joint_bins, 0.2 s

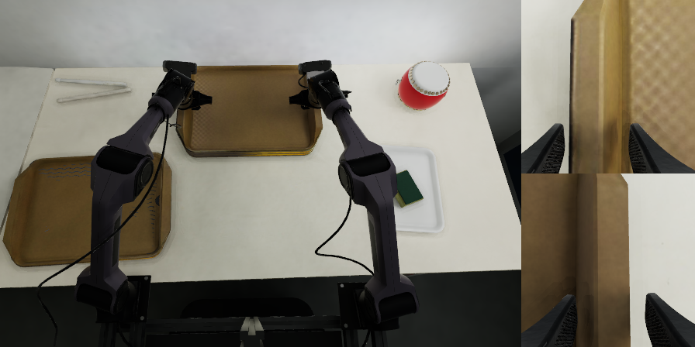R joints 8 145 -126 -12 54 15, 571 -186 68, 40 -10 -91, 8 -99 14, 46. L joints -18 137 -115 19 53 -26, 546 213 69, 38 16 -91, 6 -99 -14, 46. Camera -12 -13 942, 36 -1 -93, 3 -100 2

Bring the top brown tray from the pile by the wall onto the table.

128 128 128 128 128 128 118 128 128 128 128 128 128 117
